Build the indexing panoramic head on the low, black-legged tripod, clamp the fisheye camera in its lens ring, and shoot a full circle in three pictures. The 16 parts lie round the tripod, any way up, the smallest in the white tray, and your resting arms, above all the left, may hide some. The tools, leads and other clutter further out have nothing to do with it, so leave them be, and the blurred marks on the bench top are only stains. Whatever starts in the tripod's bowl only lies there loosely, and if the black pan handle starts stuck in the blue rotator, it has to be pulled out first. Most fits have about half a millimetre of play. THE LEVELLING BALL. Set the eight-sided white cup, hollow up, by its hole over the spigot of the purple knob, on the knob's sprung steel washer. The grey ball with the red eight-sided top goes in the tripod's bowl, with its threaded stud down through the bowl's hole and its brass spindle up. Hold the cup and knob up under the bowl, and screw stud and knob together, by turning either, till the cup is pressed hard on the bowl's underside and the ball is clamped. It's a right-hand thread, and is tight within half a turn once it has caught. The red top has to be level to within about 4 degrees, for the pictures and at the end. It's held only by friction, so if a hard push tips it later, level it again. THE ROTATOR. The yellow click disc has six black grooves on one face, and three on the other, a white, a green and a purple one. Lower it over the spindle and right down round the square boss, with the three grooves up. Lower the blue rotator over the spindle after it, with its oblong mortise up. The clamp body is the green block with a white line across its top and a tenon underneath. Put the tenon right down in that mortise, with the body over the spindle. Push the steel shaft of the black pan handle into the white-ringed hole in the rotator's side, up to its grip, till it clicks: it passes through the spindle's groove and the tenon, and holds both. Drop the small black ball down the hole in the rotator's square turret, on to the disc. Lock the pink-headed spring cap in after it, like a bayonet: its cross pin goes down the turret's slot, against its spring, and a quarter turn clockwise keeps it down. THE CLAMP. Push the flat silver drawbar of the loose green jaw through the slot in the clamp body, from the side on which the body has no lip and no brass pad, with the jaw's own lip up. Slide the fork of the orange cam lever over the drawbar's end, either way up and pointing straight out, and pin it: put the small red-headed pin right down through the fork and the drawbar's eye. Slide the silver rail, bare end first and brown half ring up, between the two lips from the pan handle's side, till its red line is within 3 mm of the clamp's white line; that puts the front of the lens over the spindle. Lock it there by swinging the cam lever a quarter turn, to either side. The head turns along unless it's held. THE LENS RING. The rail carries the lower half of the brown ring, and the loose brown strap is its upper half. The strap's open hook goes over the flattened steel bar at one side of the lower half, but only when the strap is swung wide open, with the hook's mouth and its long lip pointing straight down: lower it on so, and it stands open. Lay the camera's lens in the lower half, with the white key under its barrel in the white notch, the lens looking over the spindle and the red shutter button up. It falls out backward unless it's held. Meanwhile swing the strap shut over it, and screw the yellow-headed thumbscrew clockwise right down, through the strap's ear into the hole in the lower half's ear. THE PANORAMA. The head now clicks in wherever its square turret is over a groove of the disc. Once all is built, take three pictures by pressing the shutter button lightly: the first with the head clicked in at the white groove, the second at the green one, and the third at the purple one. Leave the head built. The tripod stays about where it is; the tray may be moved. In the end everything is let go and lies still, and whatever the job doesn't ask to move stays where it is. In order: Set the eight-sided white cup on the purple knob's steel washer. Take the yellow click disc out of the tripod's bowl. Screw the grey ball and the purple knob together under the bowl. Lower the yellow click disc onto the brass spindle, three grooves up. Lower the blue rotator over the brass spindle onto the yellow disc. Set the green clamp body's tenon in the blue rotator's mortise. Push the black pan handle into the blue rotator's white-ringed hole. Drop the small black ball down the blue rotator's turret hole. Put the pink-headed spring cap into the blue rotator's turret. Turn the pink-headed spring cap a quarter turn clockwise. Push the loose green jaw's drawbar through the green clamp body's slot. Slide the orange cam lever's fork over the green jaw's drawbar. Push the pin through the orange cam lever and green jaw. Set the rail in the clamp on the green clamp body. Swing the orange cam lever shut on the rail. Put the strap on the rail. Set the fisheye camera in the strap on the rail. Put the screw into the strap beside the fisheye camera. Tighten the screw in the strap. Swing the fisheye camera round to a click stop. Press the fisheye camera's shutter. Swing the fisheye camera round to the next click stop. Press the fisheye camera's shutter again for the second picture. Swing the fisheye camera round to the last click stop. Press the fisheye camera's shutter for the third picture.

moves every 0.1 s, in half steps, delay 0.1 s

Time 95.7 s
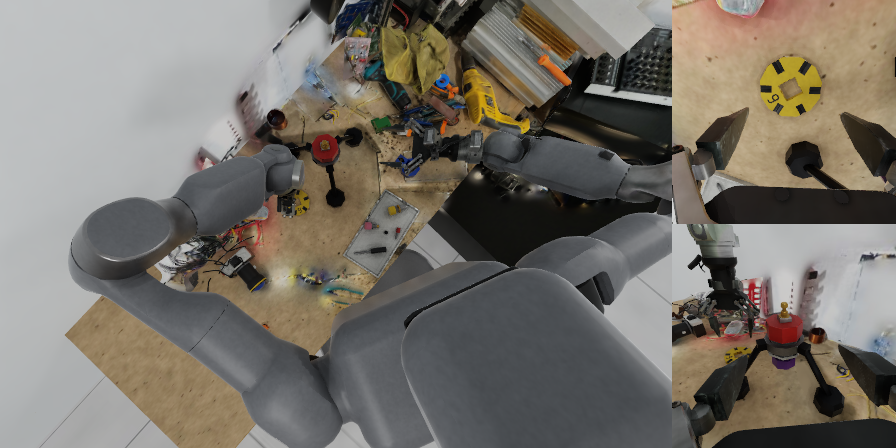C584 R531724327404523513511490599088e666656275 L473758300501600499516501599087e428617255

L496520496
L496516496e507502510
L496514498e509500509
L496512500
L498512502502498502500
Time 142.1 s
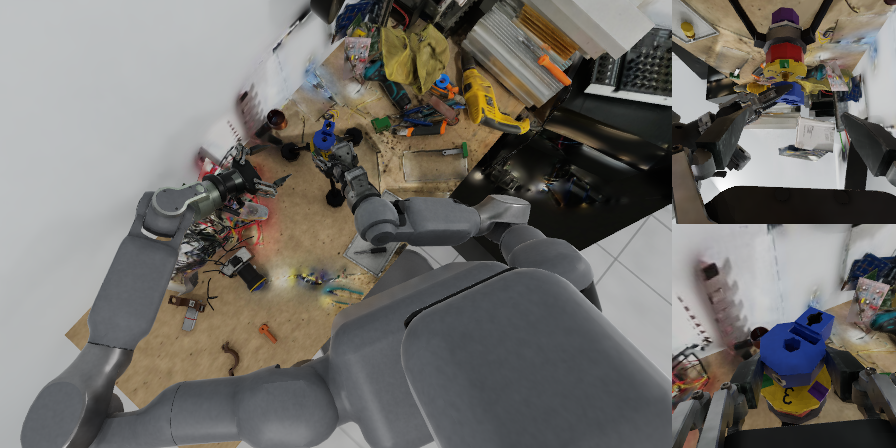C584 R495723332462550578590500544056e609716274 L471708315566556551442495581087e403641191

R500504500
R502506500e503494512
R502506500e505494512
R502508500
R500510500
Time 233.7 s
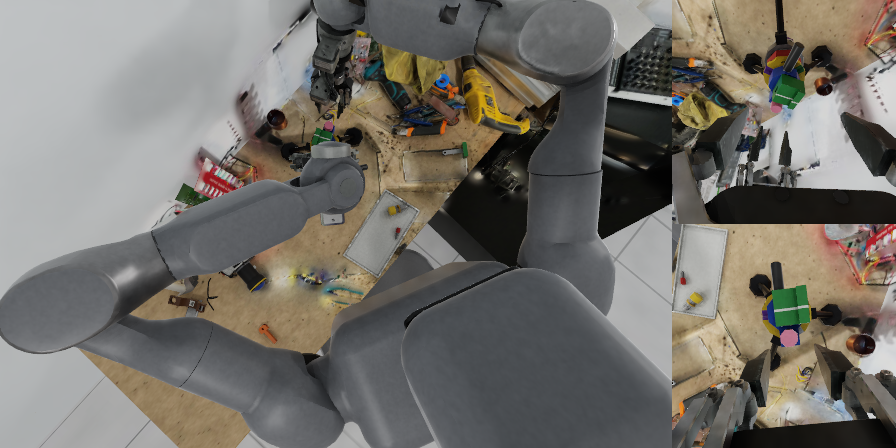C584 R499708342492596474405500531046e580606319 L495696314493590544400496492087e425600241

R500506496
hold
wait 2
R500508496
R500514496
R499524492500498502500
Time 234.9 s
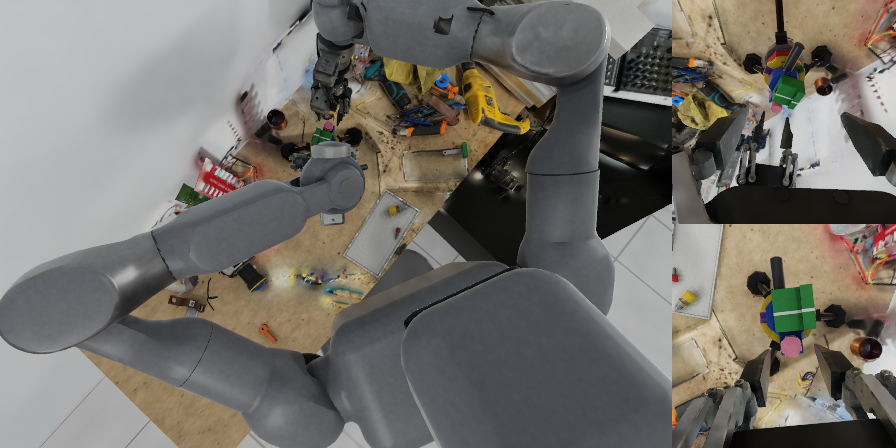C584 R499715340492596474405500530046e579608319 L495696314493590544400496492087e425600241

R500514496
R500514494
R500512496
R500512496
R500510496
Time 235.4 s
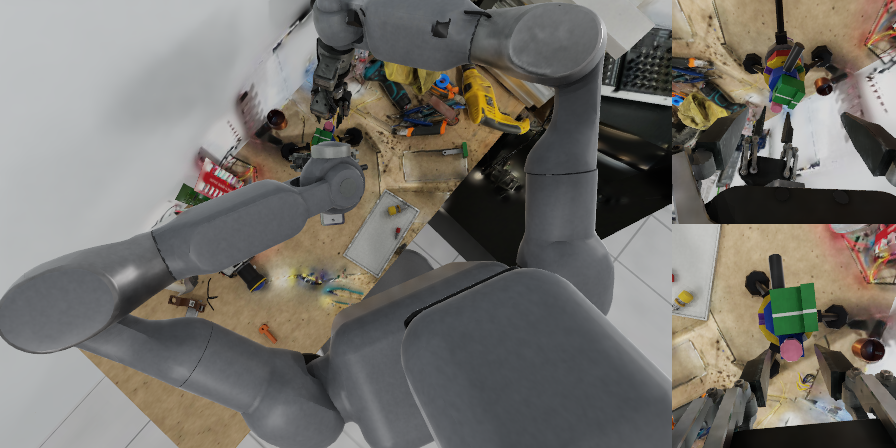C584 R498717339491596474405500530046e579609320 L495696314493590544400496492087e425600241

R500506496
hold
hold
hold
R500502500500498500460
R500502500500498500460
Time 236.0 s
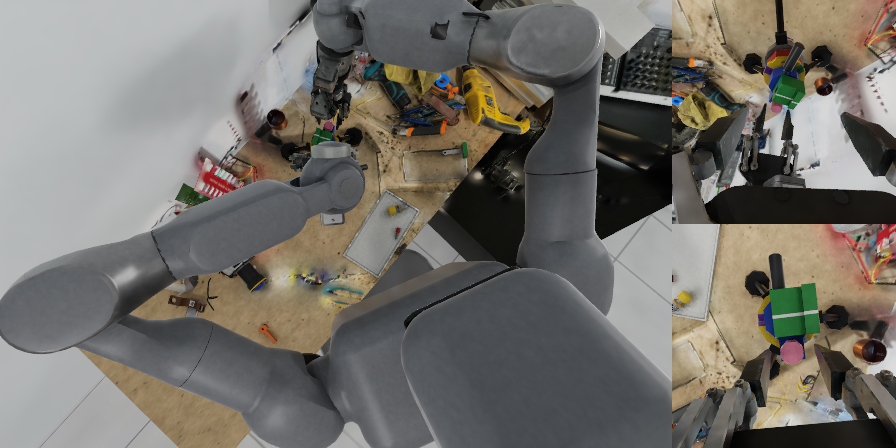C584 R498718339492596474405500530041e579609320 L495696314493590544400496492087e425600241

R500500500500500500465
R500498502500500500480
R500498502500500500480
R500498502500500500480
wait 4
R500500500
R498502500502500498490
R498504500
R498506500
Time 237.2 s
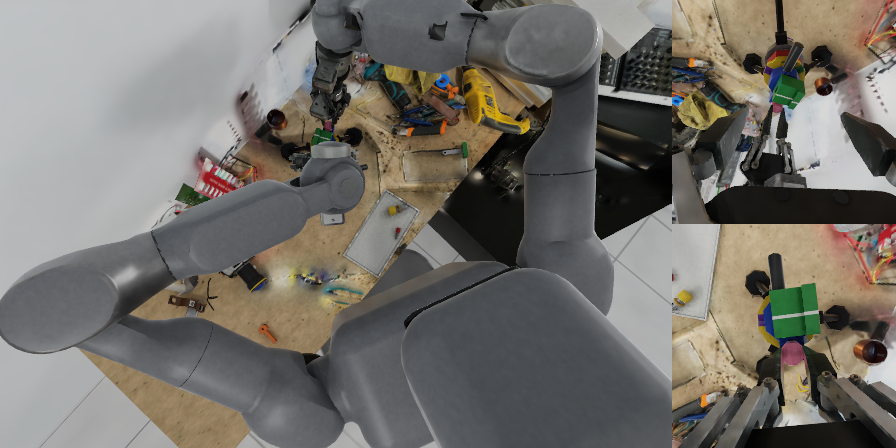C584 R498719339492596475404500530021e578610320 L495696314493590544400496492087e425600241

R500508500
R502510500
R502510500
R502510500
R502512500
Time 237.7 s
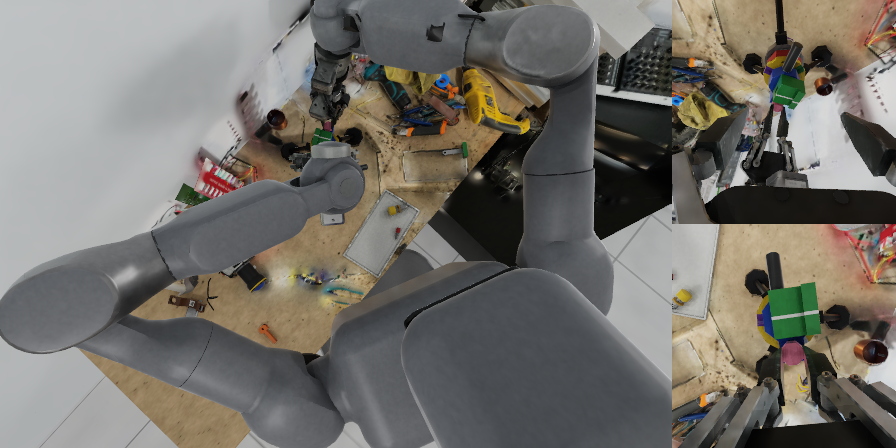C584 R498719339493597475404500529021e578610320 L495696314493590544400496492087e425600241

R500500500
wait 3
R500502500500498500490
R498502500500494500490
hold
R498504500
R500506500
R500508500
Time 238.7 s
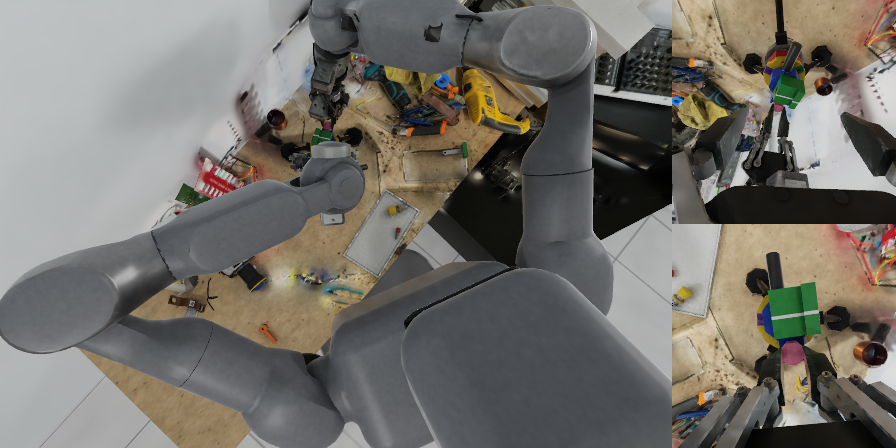C584 R498720339493597475404501527021e577610320 L495696314493590544400496492087e425600241

R500510500
R500510500
R500510500
R500510500
R500508500
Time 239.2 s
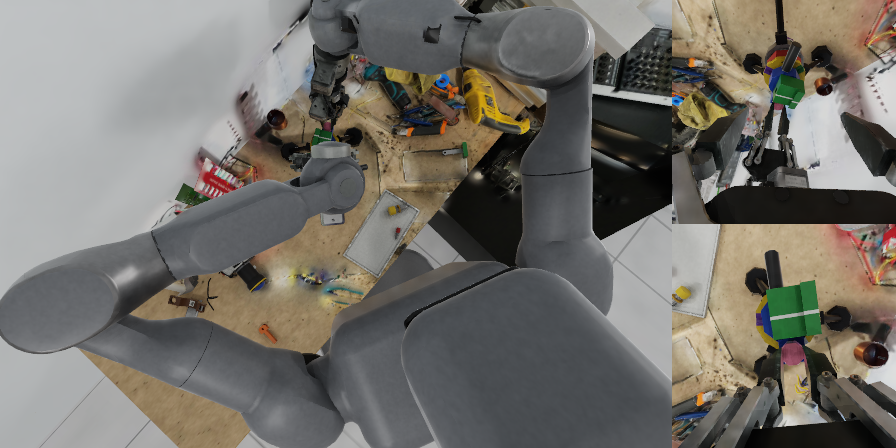C584 R498721339493597475404500527021e577611320 L495696314493590544400496492087e425600241

R502506500
R502506500
R502506500
R502506500
R502506500
R502506500
R502506500
R500506500500512500490
R500506500500524500490
R500506500500534500490
R500506500500536500490
R502506500500538500490e532508506
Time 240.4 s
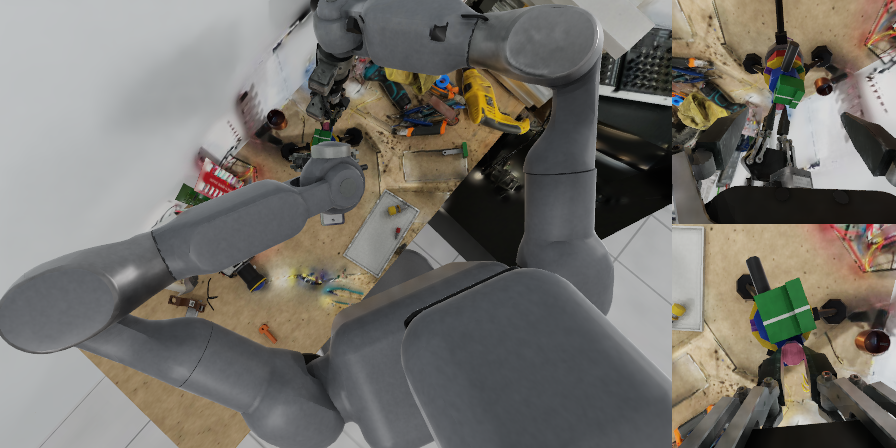C584 R497721339488596477412501547021e580610320 L495696314493590544400496492087e425600241

R502506500500538500490e534510506
R502506500498538500490
R502506500500538500490
R502506500500536498490
R502506500500536498490
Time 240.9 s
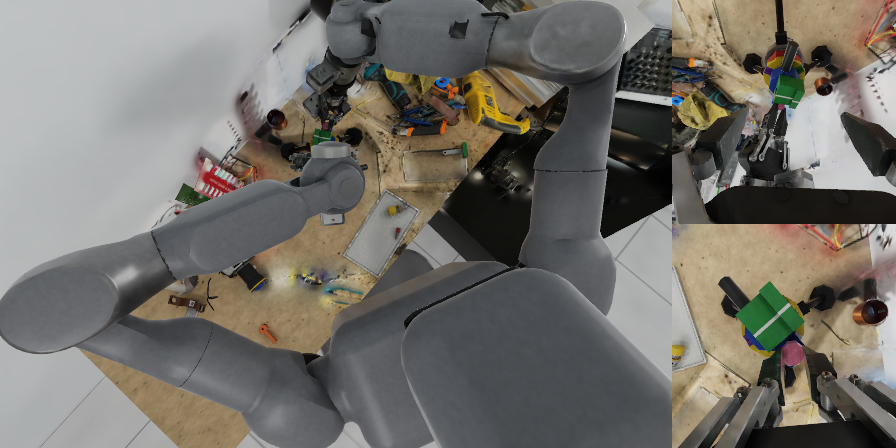C584 R497721339481596481434502575021e587610321 L495696314493590544400496492087e425600241

R502506500500538500490e530510504
R504506500502538500490e530508502
R504506500500536500490
R504506500500536498490
R504506500500538498490
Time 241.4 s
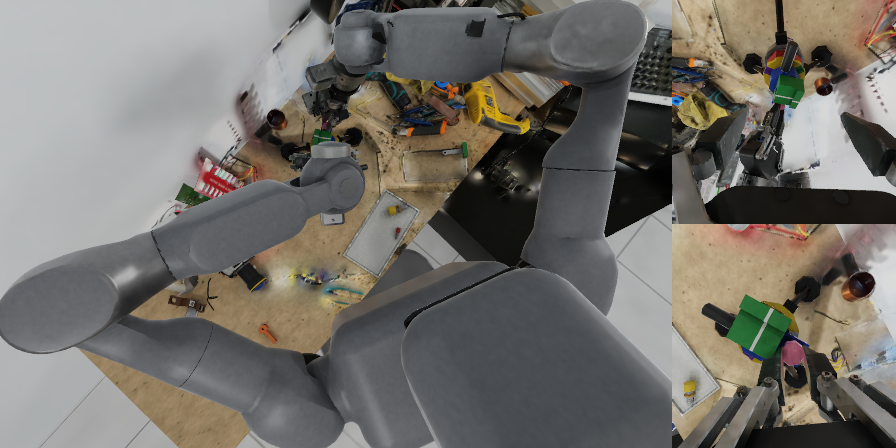C584 R497721339477597488463502593021e592609320 L495696314493590544400496492087e425600241

R504506500502536500490e510490495
R504506500500536500490e489456485
R508506501502536496490
R510506501502530496490
R510506499502524496490
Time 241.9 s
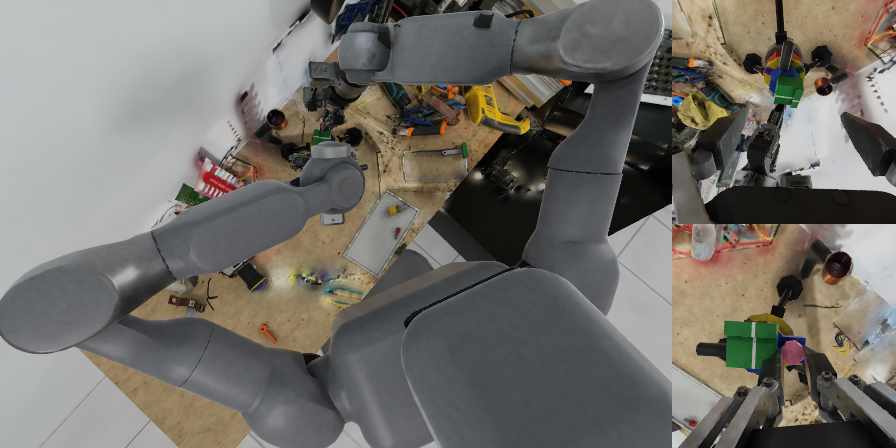C584 R496721340474596496496503600021e592604318 L495696314493590544400496492087e425600241

R510506499502520496490e477464483
R508506499502518496490e477468483
R508506499502518498490
R508506499500518498490
R508506499500518498490e479474485
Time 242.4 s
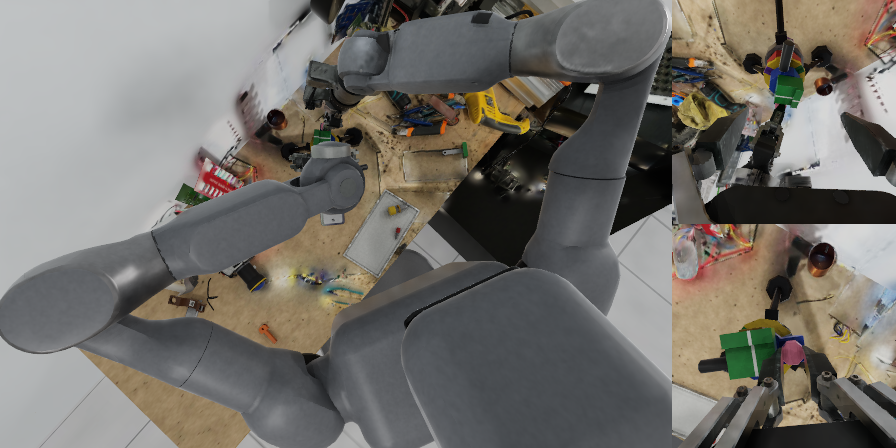C584 R496721340474597501513502599021e588598315 L495696314493590544400496492087e425600241

R508506499500518498490e471466480
R500500500500500500490
R500500500500500500490
hold
hold
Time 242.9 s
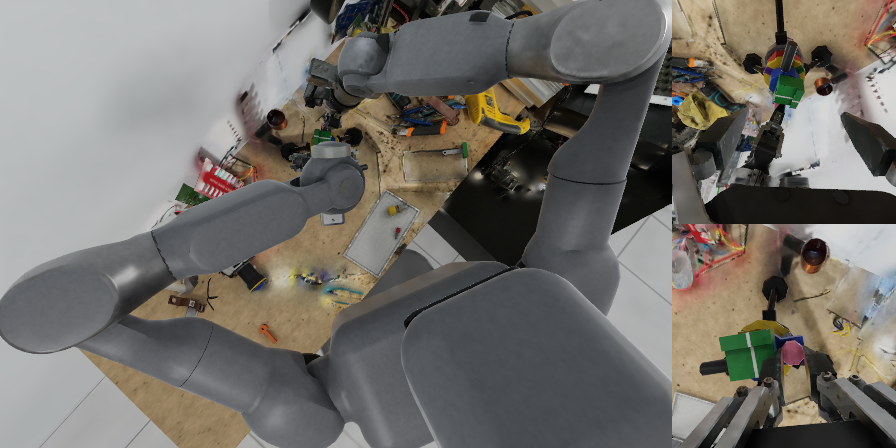C584 R496721340474597502521503598021e585594313 L495696314493590544400496492087e425600241

hold
hold
R500502500500500500514
R500502500500500500506
hold
hold
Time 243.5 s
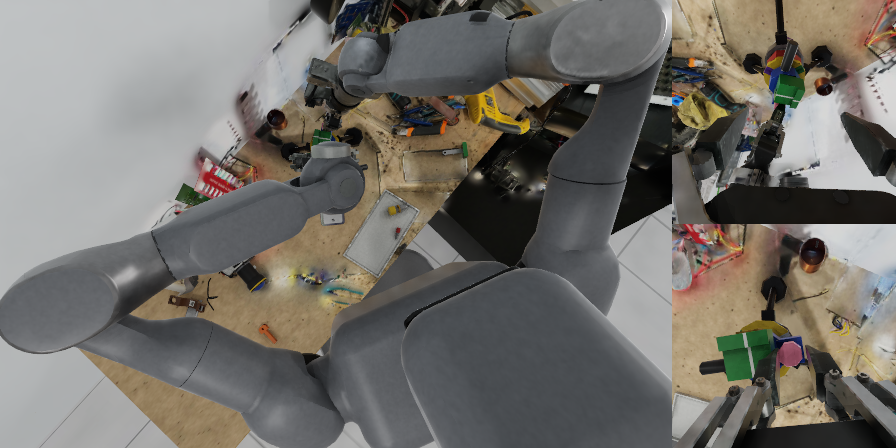C584 R497721340475597502522503598028e585593313 L495696314493590544400496492087e425600241

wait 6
R502490498
R504482498
R504464502500506504500e496458472
R500452506501510508500e500448466
R497446514503518512540
